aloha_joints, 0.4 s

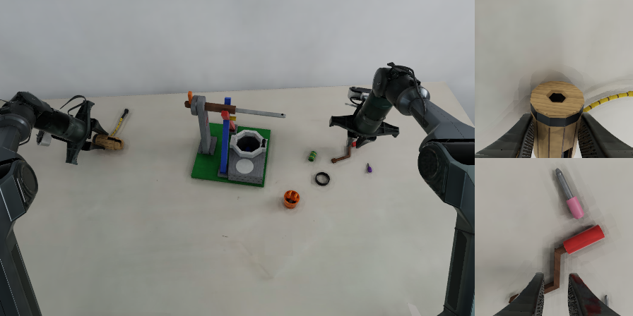R joints -1 138 -112 2 66 11, 490 -310 43, 7 3 -100, -23 -97 -5, 20. L joints 23 148 -119 -31 60 -41, 541 371 32, 31 -35 -89, 89 -23 40, 35. Camera -2 27 714, 56 -3 -83, -5 -100 0
[0.406, 2.574, -2.079, -0.542, 1.047, -0.718, 0.35, -0.018, 2.401, -1.946, 0.029, 1.160, 0.195, 0.20]

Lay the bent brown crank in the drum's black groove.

[0.406, 2.575, -2.081, -0.541, 1.049, -0.719, 0.24, -0.017, 2.427, -1.922, 0.031, 1.112, 0.194, 0.21]
